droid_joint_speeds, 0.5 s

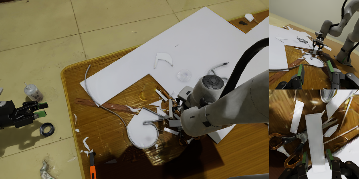R joints -21 2 21 -164 -1 165 -75, 357 -278 30, 0 0 -100, 97 -22 0, 46. L joints -91 -72 113 -109 -17 100 89, 506 310 205, -5 -100 2, -87 5 49, 55. Camera 80 67 936, 49 -14 -86, -28 -96 0

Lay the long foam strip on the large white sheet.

[0.00, 0.07, -0.03, 0.01, -0.11, 0.06, 0.08, 0.48, 0.00, 0.00, 0.00, 0.00, 0.00, 0.00, 0.00, 0.37]
